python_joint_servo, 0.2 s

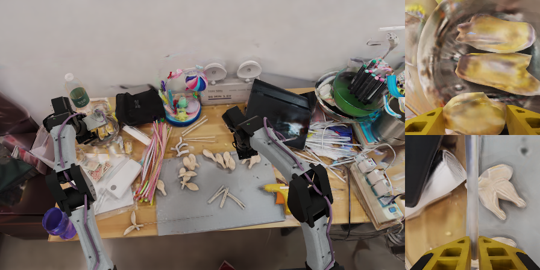R joints 27 127 111 -63 15 109, 442 -136 95, 28 -16 -95, -96 -13 -26, 5. L joints 18 154 143 -55 14 80, 588 459 43, 46 -11 -88, -82 -45 -36, 51. Camera -49 50 1061, 50 -3 -87, -6 -100 0
right.servo_j([0.471, 2.214, 1.934, -1.106, 0.269, 1.907])
right.gripper.move(0.005)
left.servo_j([0.321, 2.683, 2.497, -0.963, 0.250, 1.392])
left.gripper.move(0.051)

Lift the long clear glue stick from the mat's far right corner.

right.servo_j([0.473, 2.221, 1.938, -1.107, 0.271, 1.910])
right.gripper.move(0.000)
left.servo_j([0.319, 2.684, 2.503, -0.963, 0.246, 1.394])
left.gripper.move(0.046)
